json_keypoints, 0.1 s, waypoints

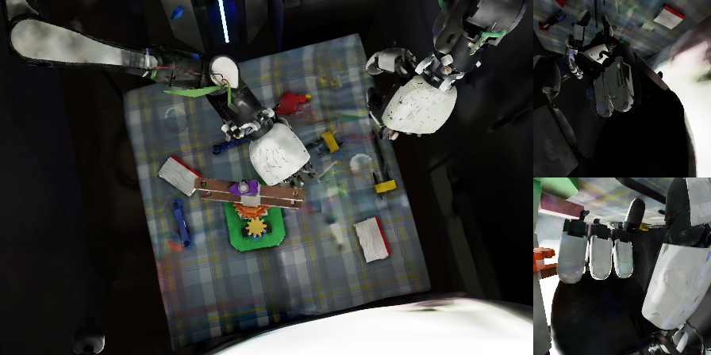R 417 62 13, -16 70 -69, -97 -23 -1, 32, tips 39 103 72, 40 46 78, 22 77 8, 37 76 -6, 51 75 -20. L 385 184 241, -52 -69 -50, 79 -17 -59, 20, tips 45 -92 67, 42 -45 68, 27 -70 9, 41 -69 -5, 55 -66 -17. Camera 666 -52 1104, -19 5 -98, 23 97 0
{"right": {"points": [436.4, -21.8, 96.1, 442.2, 68.4, 13.0, 391.9, 56.3, 12.5], "thumb": [38.7, 103.3, 72.1], "index": [40.4, 45.6, 78.0], "middle": [21.8, 77.4, 7.5], "ring": [37.4, 75.9, -5.5], "little": [51.2, 75.0, -19.6]}, "left": {"points": [447.7, 266.6, 301.3, 401.1, 180.5, 229.0, 369.3, 187.2, 252.8], "thumb": [44.7, -92.3, 66.9], "index": [42.3, -44.6, 68.2], "middle": [26.6, -70.1, 8.6], "ring": [41.1, -68.6, -4.9], "little": [55.0, -66.2, -17.4]}}

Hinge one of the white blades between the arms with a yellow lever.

{"right": {"points": [436.4, -21.7, 96.1, 435.1, 66.8, 13.0, 399.2, 58.1, 12.6], "thumb": [39.1, 98.4, 71.1], "index": [40.5, 49.5, 76.8]}, "left": {"points": [447.5, 265.7, 302.7, 403.8, 179.8, 227.5, 366.6, 187.6, 254.7], "thumb": [44.7, -90.8, 66.5], "index": [42.3, -45.7, 67.8]}}
